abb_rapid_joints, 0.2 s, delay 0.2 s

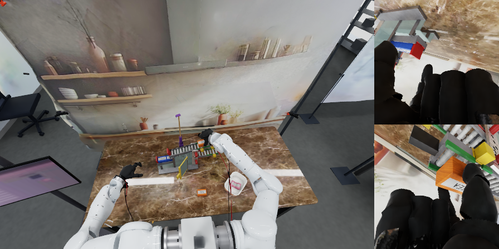R joints -35 -54 37 -88 -45 0 42, 595 -122 265, -1 37 -93, -100 -7 -2, 37, tips 2 -114 211, 11 -169 195, -24 -127 100, -12 -129 91, 9 -120 82. L joints 92 -26 -68 -82 10 -24 8, 462 347 145, 15 -80 -58, 98 19 0, 55, tips -41 110 206, -25 174 201, -28 125 101, -16 122 93, 2 118 86. Camera -85 28 1237, 66 -3 -75, -7 -100 -2
T_ROB_R: MoveAbsJ [-34.6,-53.5,37.1,-87.5,-44.8,-0.2,42.3], vmax, fine, tool0;
T_ROB_R: g_MoveTo 37.4;
T_ROB_R: Set_thumb [2.4,-114.4,210.7];
T_ROB_R: Set_index [11.4,-168.9,195.4];
T_ROB_R: Set_middle [-24.2,-126.9,99.9];
T_ROB_R: Set_ring [-12.4,-128.5,91.3];
T_ROB_R: Set_little [8.7,-120.0,81.7];
T_ROB_L: MoveAbsJ [91.6,-25.7,-67.7,-82.0,10.4,-23.5,8.5], vmax, fine, tool0;
T_ROB_L: g_MoveTo 54.7;
T_ROB_L: Set_thumb [-41.2,109.6,206.0];
T_ROB_L: Set_index [-24.5,173.7,201.4];
T_ROB_L: Set_middle [-28.3,125.3,100.6];
T_ROB_L: Set_ring [-16.2,122.3,92.7];
T_ROB_L: Set_little [2.3,117.8,86.5];

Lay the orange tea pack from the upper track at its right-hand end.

T_ROB_R: MoveAbsJ [-35.6,-53.4,36.9,-87.1,-45.2,-0.4,41.1], vmax, fine, tool0;
T_ROB_R: g_MoveTo 0.0;
T_ROB_R: Set_thumb [2.3,-114.8,210.7];
T_ROB_R: Set_little [8.6,-120.1,81.6];
T_ROB_L: g_MoveTo 56.5;
T_ROB_L: Set_thumb [-41.0,109.6,206.0];
T_ROB_L: Set_middle [-28.4,125.4,100.6];
